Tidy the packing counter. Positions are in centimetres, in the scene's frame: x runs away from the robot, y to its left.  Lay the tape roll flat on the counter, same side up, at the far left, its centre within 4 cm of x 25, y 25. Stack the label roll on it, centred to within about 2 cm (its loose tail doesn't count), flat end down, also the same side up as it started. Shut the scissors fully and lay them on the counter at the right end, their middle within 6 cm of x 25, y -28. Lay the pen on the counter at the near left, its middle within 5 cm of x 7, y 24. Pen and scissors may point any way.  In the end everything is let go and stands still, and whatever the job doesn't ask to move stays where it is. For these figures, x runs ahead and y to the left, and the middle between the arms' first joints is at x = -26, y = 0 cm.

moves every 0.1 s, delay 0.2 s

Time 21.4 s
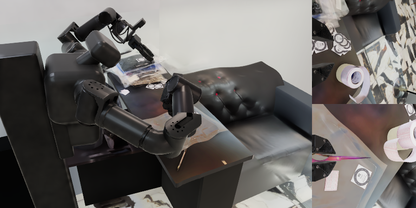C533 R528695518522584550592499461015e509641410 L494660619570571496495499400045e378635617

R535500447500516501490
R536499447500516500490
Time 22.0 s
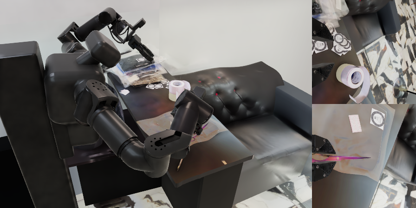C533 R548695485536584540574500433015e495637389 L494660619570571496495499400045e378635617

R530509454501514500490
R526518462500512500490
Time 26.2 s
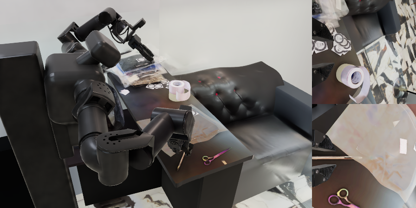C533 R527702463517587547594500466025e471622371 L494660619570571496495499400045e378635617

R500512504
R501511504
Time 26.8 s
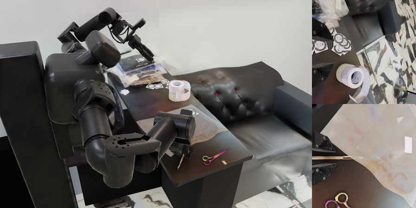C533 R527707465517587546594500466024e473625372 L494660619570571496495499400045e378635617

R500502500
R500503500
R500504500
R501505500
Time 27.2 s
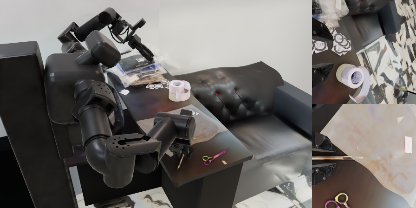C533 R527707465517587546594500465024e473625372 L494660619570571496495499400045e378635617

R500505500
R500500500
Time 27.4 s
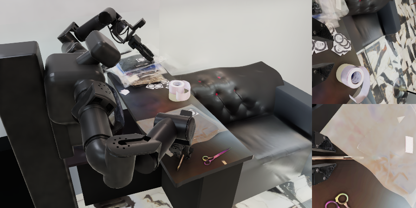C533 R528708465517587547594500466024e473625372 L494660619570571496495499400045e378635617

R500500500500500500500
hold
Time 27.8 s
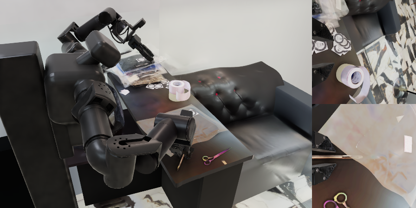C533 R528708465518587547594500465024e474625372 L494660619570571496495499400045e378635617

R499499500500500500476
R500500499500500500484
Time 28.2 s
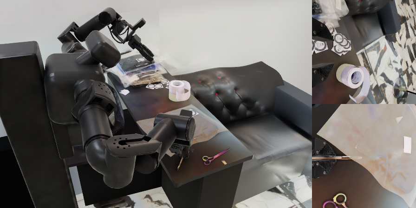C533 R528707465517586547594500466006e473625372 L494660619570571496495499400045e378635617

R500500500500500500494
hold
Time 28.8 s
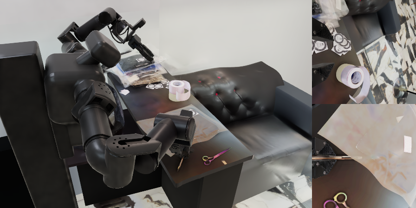C533 R528707464517586547594500466006e472623371 L494660619570571496495499400045e378635617

R491482477
R493470496
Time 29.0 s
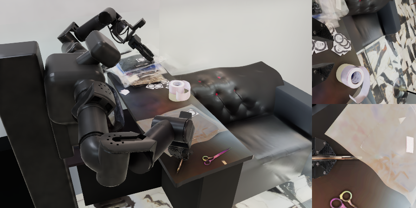C533 R525706460517587547594500466006e467619370 L494660619570571496495499400045e378635617

R495462515
R493473540500498498494
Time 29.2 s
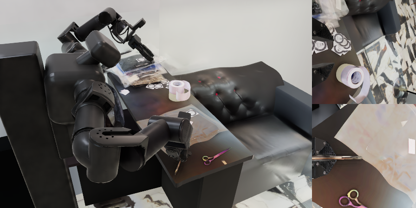C533 R523701457516587547594502465006e465616369 L494660619570571496495499400045e378635617

R489487555500497497494
R482495565501496499494
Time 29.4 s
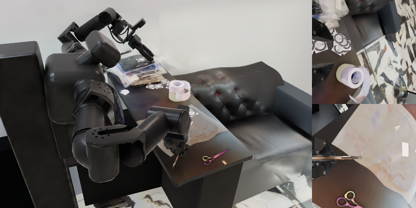C533 R522696463517587545593500464006e469620371 L494660619570571496495499400045e378635617

R483495565502497499494
R484495564502497499494
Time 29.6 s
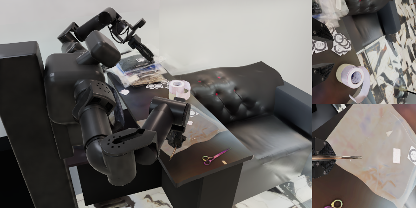C533 R518696475516588545594500466006e480628376 L494660619570571496495499400045e378635617

R482497562501497499494e548538554
R481498562501497500494e542530558
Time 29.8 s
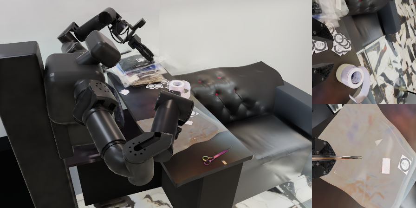C533 R515695488517587546594500467006e491636385 L494660619570571496495499400045e378635617

R479499563501497501494
R481499562501497500494
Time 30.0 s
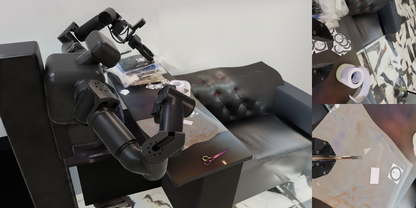C533 R511695500516587547595500468006e500643396 L494660619570571496495499400045e378635617

R481499562500497500494
R480499561
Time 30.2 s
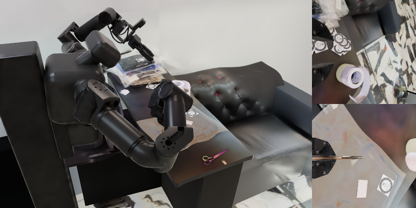C533 R508695512516587547595500469006e506646408 L494660619570571496495499400045e378635617

R480499561500497500494
R480499560
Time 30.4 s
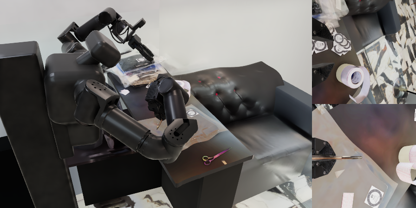C533 R504695525515587547595500470006e511648420 L494660619570571496495499400045e378635617

R481499560
R480499561501498499494
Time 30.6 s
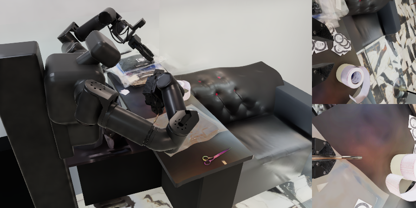C533 R500695537514587547596500472006e513648433 L494660619570571496495499400045e378635617

R481499561
R481499560500498500494
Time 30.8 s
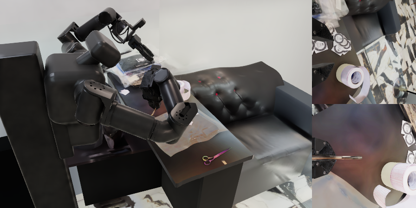C533 R496695549514587548596500473006e513648445 L494660619570571496495499400045e378635617

R482499560
R486509548
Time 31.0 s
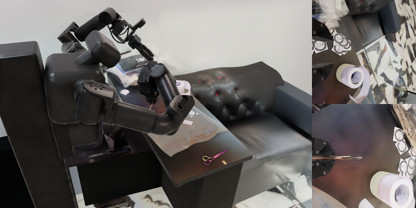C533 R492695561513587548597500474006e512647458 L494660619570571496495499400045e378635617

R489519536500499500494
R494526517e498489512
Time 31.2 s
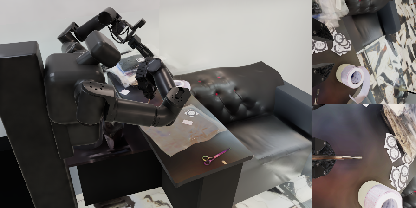C533 R490696572513586549597500475006e510645467 L494660619570571496495499400045e378635617

R503525504
R501521499
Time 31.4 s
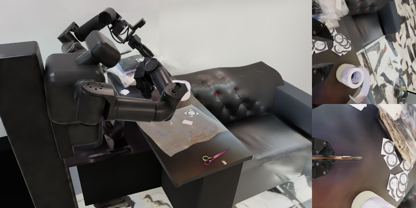C533 R488701576512587549597500476006e508644470 L494660619570571496495499400045e378635617

R499516499
R500507500
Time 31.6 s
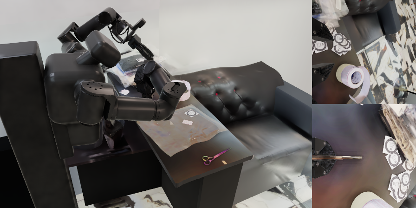C533 R488706576512587548597500476006e508645471 L494660619570571496495499400045e378635617

R500502500
hold
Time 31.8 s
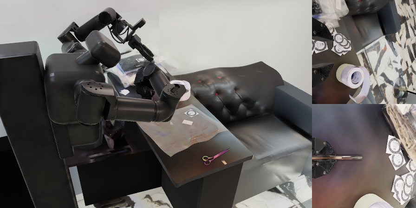C533 R488708576512587548597500475006e508646471 L494660619570571496495499400045e378635617

hold
R500500500500500500518
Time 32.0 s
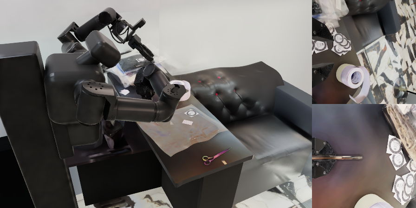C533 R488708576512587548597500475006e508646470 L494660619570571496495499400045e378635617

R500500500500500500518
R500500500500500500515
R500500500500500500506
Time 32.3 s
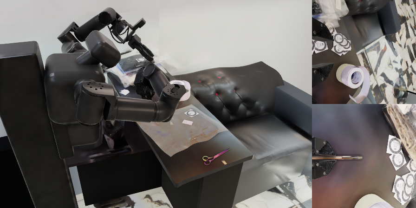C533 R488708576512587548597500475018e508646470 L494660619570571496495499400045e378635617

hold
hold
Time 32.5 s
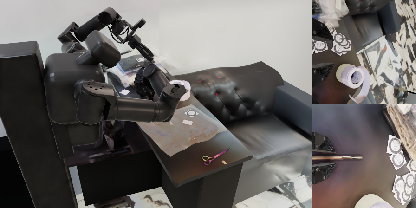C533 R488708576512587548597500475023e508646470 L494660619570571496495499400045e378635617

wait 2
R500490500
R500481500
R501464495
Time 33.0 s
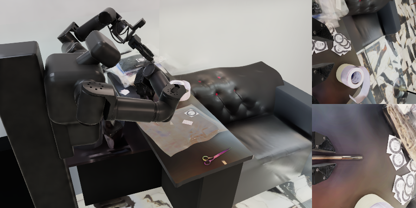C533 R487707576512587548597500475023e508645471 L494660619570571496495499400045e378635617

R498455489
R499454487
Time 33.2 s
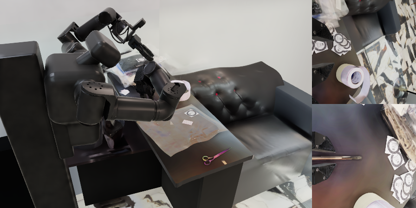C533 R487702575511587547597501475023e509643470 L494660619570571496495499400045e378635617

R498459486
R499471489
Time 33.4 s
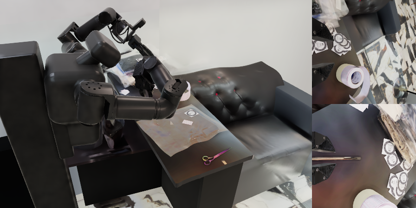C533 R486692572511587547597501475023e511639468 L494660619570571496495499400045e378635617

R500480494e506480493
R501490497e504485495
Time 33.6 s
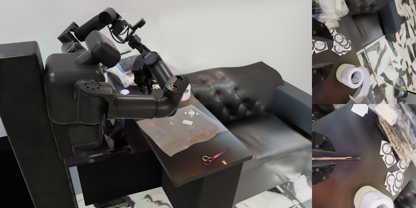C533 R486686569512587548597500476023e512636467 L494660619570571496495499400045e378635617

R503495499
hold
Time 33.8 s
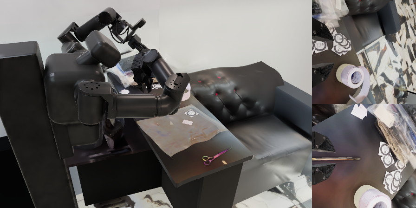C533 R486684568512587548597500475023e513633466 L494660619570571496495499400045e378635617

hold
hold
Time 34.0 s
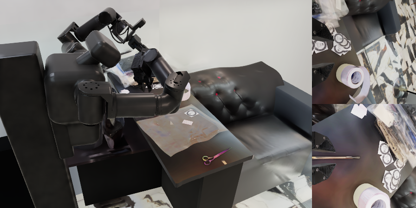C533 R486684568512587548597500475023e513632466 L494660619570571496495499400045e378635617

hold
hold
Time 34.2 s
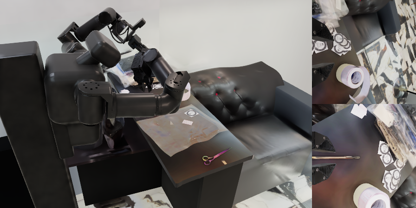C533 R486684568512587548597500475023e513632466 L494660619570571496495499400045e378635617

hold
hold
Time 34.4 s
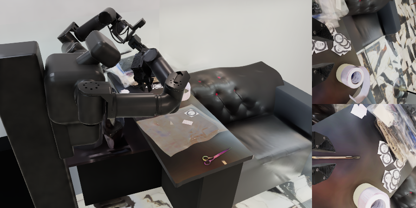C533 R486684568512587548597500475023e513632466 L494660619570571496495499400045e378635617

hold
hold
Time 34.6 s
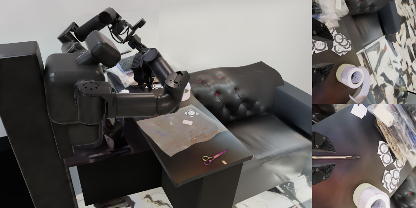C533 R486684568512587548597500475023e513632466 L494660619570571496495499400045e378635617

hold
hold
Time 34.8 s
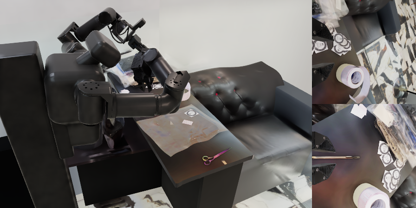C533 R486684568512587548597500475023e513632466 L494660619570571496495499400045e378635617

hold
hold
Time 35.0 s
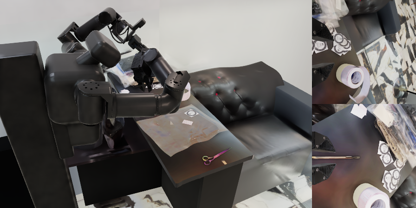C533 R486684568512587548597500475023e513632466 L494660619570571496495499400045e378635617

done
